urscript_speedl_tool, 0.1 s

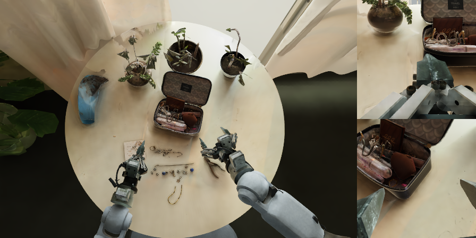R 121 1247 201, -37 63 68, 88 1 47, 88. L -131 1255 169, 26 27 93, 96 1 -27, 0. Camera 1353, 0 98 20, 100 0 0

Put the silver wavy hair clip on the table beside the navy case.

speedl(in_tool([0.083, -0.077, 0.090, 0.28, -0.32, -0.16]), a=5) # right
rq_move(0) # right
speedl(in_tool([0.000, 0.000, 0.000, 0.00, 0.00, 0.00]), a=5) # left
rq_move(255) # left
